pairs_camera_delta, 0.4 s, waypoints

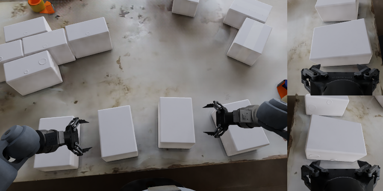R 257 106 894, -53 14 84, 2 -98 18, 102. L -222 165 866, 48 7 87, 17 97 -17, 102. Camera 996, 0 -42 -91

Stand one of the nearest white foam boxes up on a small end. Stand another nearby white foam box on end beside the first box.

R: position x=-6 y=+10 z=+21 rotation rx=-0.1 ry=+0.0 rz=-0.1 | L: position x=+6 y=+10 z=+21 rotation rx=+0.2 ry=+0.0 rz=+0.0
